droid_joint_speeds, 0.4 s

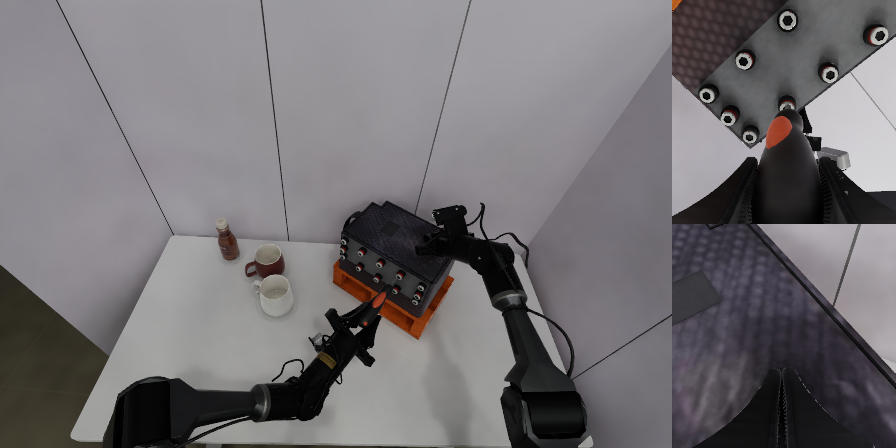R joints 5 99 -98 17 45 -24, 492 -209 265, 71 30 -64, 39 -92 -1, 0. L joints -66 94 -50 -41 -51 -108, 293 -63 234, 82 -58 4, 42 64 65, 32. Camera -66 8 901, 68 2 -74, 6 -100 3

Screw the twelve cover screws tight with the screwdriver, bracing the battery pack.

[0.00, 0.00, 0.00, 0.00, 0.00, 0.00, 1.00, 0.00, 0.03, -0.02, 0.00, -0.01, -0.01, 1.00]
